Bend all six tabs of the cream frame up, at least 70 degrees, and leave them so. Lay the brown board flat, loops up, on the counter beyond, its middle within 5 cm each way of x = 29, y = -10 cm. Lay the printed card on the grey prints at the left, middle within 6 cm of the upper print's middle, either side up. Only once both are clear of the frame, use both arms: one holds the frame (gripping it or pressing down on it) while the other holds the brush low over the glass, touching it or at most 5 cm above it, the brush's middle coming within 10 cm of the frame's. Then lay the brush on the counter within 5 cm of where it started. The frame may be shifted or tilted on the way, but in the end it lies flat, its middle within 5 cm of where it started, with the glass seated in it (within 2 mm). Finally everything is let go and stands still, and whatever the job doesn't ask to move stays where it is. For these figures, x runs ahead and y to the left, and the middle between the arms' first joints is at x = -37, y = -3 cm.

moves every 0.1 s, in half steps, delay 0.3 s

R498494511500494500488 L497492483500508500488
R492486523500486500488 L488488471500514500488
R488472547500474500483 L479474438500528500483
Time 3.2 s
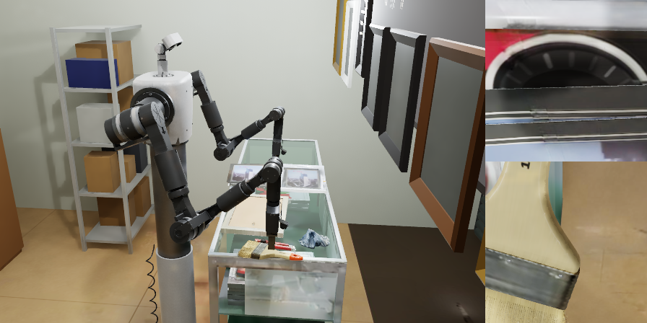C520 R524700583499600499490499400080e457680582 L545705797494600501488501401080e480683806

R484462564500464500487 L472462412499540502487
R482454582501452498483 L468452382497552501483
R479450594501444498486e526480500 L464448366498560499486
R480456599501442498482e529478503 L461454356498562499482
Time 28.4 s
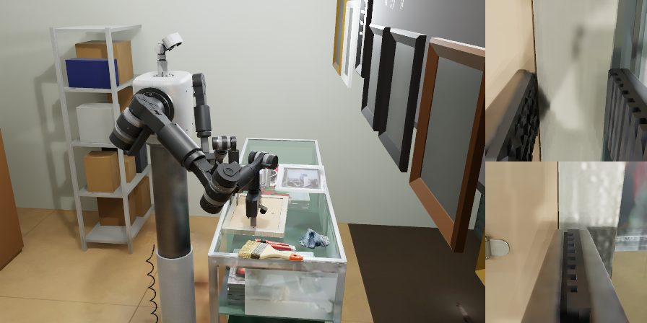C520 R510711635501600503487503401000e477641553 L490715692500600499401500515024e464683763

R553490533500406500500
R556494535501402498500e535488552
R557496538500400500500e533494558
R554496538500402500500
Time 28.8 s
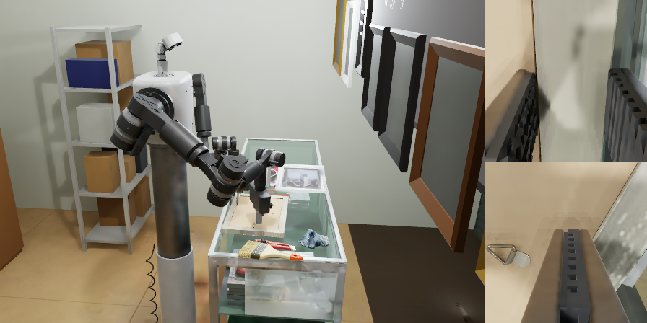C520 R515709638499600503527503404000e482638557 L490715692500600499401500515024e464683763

R547500534501414498500
R542506528500428500500
R524510518500456500500
R511510512500482500500e502510518
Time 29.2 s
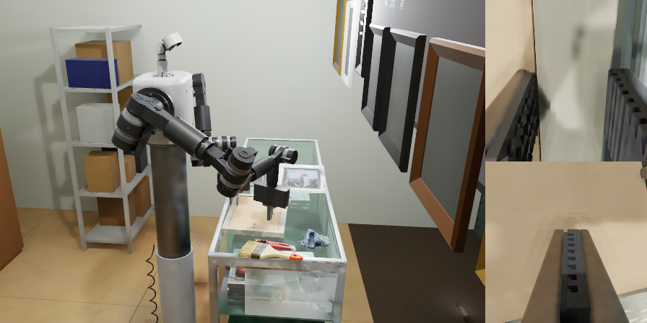C520 R528709645497600501590504457000e489634569 L490715692500600499401500515024e464683763

R503514502500492500500e496516509
R501516503
R500508500
hold
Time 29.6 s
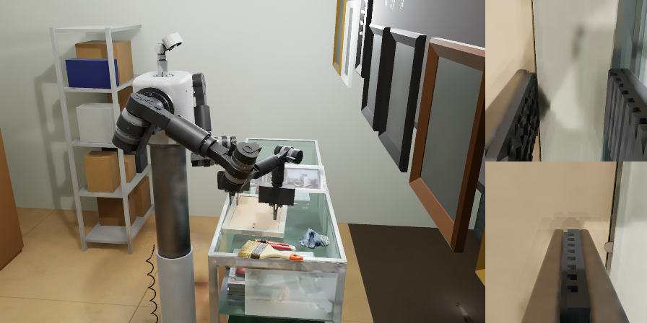C520 R533710648497600500599503484000e492633574 L490715692500600499401500515024e464683763

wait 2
R503508499
R504514498498500499500
R503514499
R502510501
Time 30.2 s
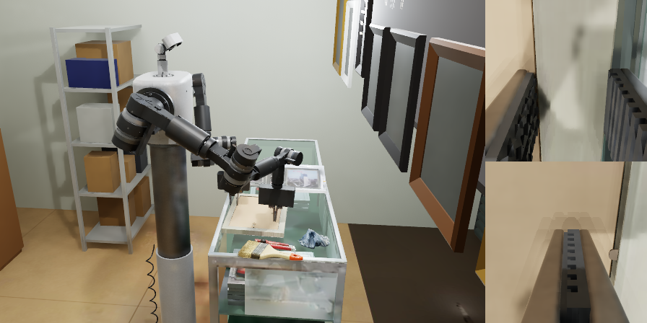C520 R532712648496600500599504485000e492634575 L490715692500600499401500515024e464683763

R503506499
R506504499
R508502498
R510500499
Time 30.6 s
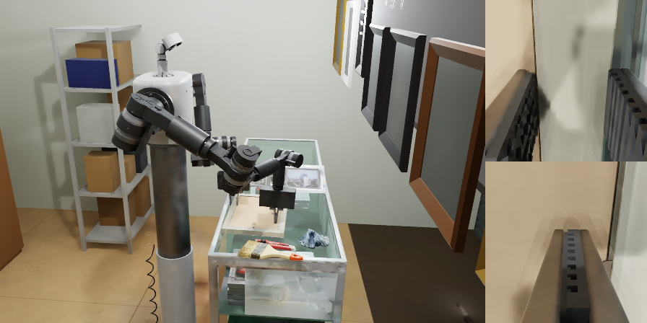C520 R533714648497600500599503485000e491635576 L490715692500600499401500515024e464683763

R511500498
R511500498
R511500498
R512500496
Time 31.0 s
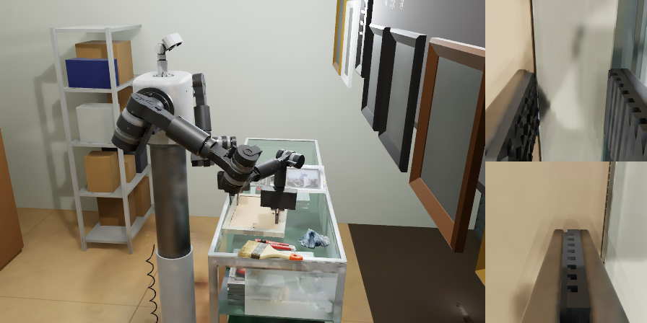C520 R535715648496600500599504485000e492635576 L490715692500600499401500514024e464683763

R512500496
R512498496
R512496496
R511496495
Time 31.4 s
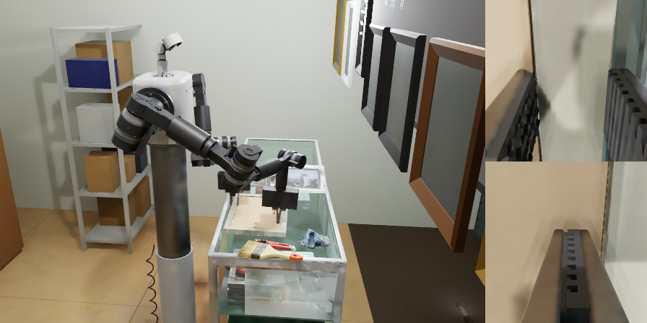C520 R536715649496600500599504486000e492635577 L491715691500600499401500513024e464683763

R509494494
R509492494
R512492493
R512492493
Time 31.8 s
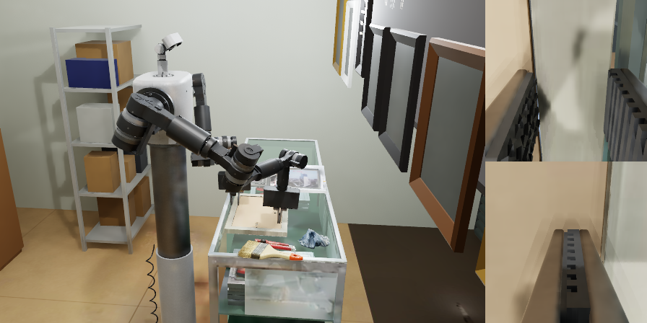C520 R537715649495600501599505486000e493635578 L491715691501600498401501513024e464683763

R512492493
R512490493
R507488497
R503488499
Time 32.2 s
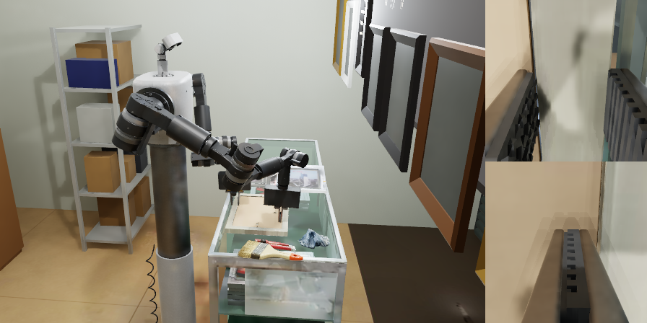C520 R539713648496600500599504486000e493634578 L491715692500600499401501513024e464683763

R498478499500500500514
R496466499500500500507
R473444501501502498507
R452426504499500497506e494488472
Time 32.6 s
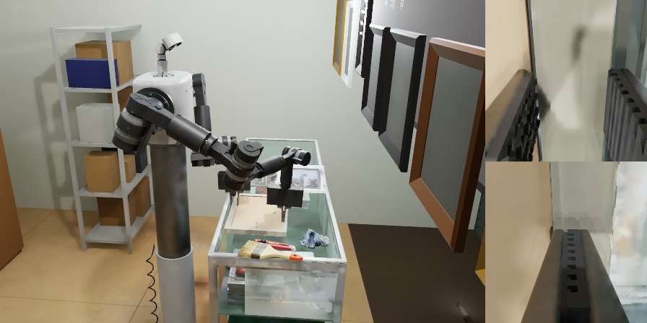C520 R541711647497600499599503485004e493632578 L491715692500600499401500513024e464683763

R430422504499498497513e492492468
R414424510501500496510
R413428505501500496508
R416432507501498496500
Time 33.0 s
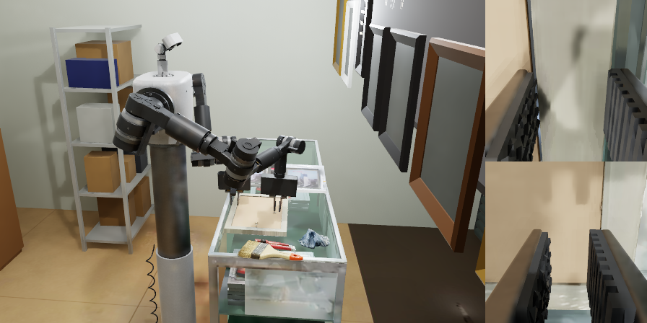C520 R535701648497600499599503485015e493630575 L490715692500600499401500513024e464683763

R440452503
R462468503e499500497
R481486499e499506502
R494496501
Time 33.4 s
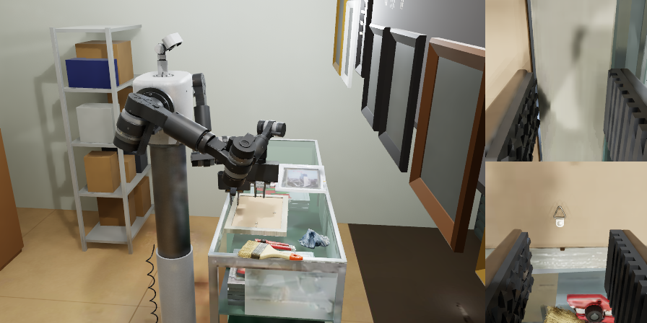C520 R515685650499600500599500485029e493626569 L490715692500600499401500513024e464683763

hold
hold
hold
R501508498 L500498500500500500514
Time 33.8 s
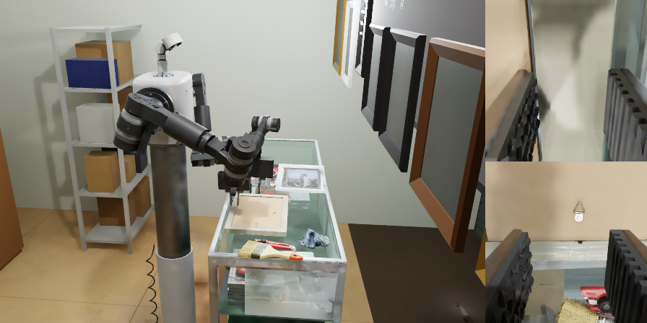C520 R511681650500600500599500485029e492626569 L490715692500600499401500513024e464683763

R501516496 L500496500
R500532493 L498494499
R501544491 L500492500500500500492
R499558487498498499500 L500486500500500500504
R500566486 L501480498500500500507
R498568484 L506470499498500499507
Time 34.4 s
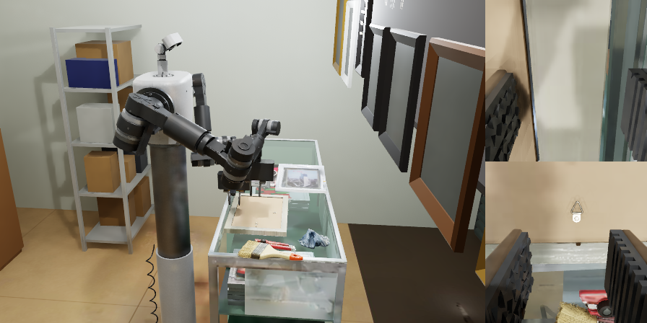C520 R512686649500600500599500485029e491629568 L490715692500600500401500513036e464683763

R498568484 L508462498
R498562484 L531440504500500500512
R497554486 L554422509500500500511
R498538492 L585414513499498497514
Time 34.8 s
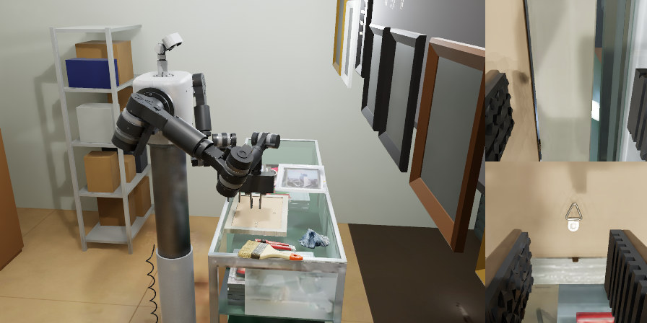C520 R513699647501600499599498486029e488634566 L490710693500600500401500514044e466682761

R499526494500498500500 L602416517499498497510
R499512497 L603420518498496496508
R499504497 L599424518499496497505
L570444513e574444515
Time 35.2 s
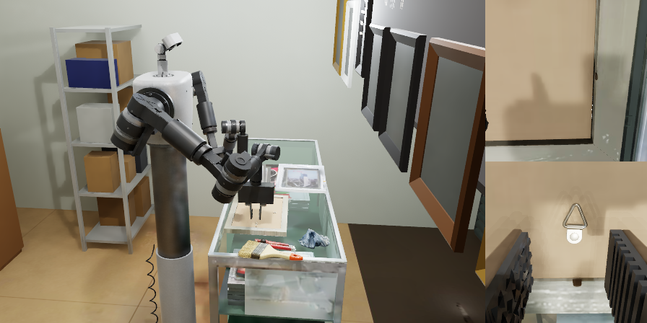C520 R513708644501600499599499486029e485638564 L502696695499600500401499514064e477674759

L549460509e562456522
L529480507
L512492503
hold
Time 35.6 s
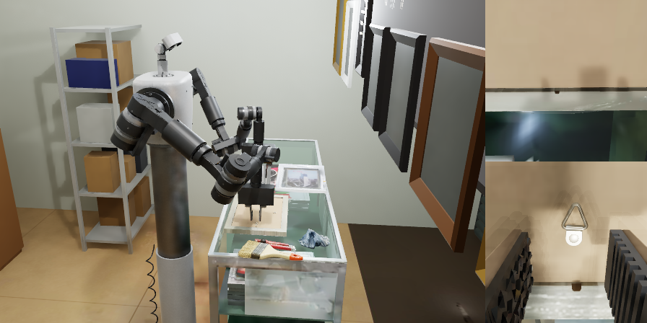C520 R513709644501600499599499486029e485639564 L517683698499600500401499513070e492663760

hold
hold
R491496506 L508510498499500502476
R482492512 L517522499499500502476
R457488532502500501508 L535544502500500500465e526494534
